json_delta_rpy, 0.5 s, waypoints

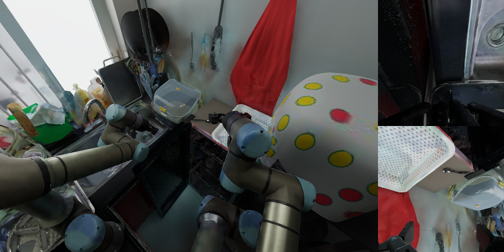R 376 -228 617, 85 1 -52, -1 100 1, 88. L 508 111 366, 40 -38 -83, 71 71 1, 0. Camera -115 -70 1104, 66 -1 -75, -2 -100 0

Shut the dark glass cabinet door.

{"left": {"position": {"x": -7.1, "y": -30.7, "z": -9.7}, "rotation": {"roll": -1.5, "pitch": -0.4, "yaw": 0.1}, "grip": 0.00}}
